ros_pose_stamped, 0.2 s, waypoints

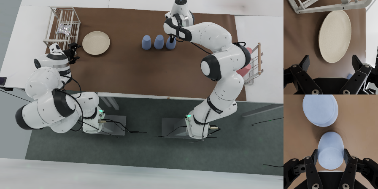R 579 -181 96, 0 -2 -100, 99 -16 0, 61. L 407 500 125, 67 -35 -65, 58 -29 76, 87. Camera -222 12 1168, 30 1 -95, 5 -100 0
right_pose: {position: {x: 0.5792, y: -0.1814, z: 0.0957}, orientation: {x: 0.761, y: 0.649, z: -0.008, w: 0.008}}
right_gripper: {position: 0.0610}
left_pose: {position: {x: 0.4074, y: 0.5002, z: 0.1247}, orientation: {x: 0.775, y: 0.476, z: 0.216, w: 0.356}}
left_gripper: {position: 0.0871}

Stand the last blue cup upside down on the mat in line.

right_pose: {position: {x: 0.5793, y: -0.1822, z: 0.0954}, orientation: {x: 0.761, y: 0.649, z: -0.011, w: 0.005}}
right_gripper: {position: 0.0777}
left_pose: {position: {x: 0.4075, y: 0.5001, z: 0.1248}, orientation: {x: 0.775, y: 0.475, z: 0.216, w: 0.356}}
left_gripper: {position: 0.0876}
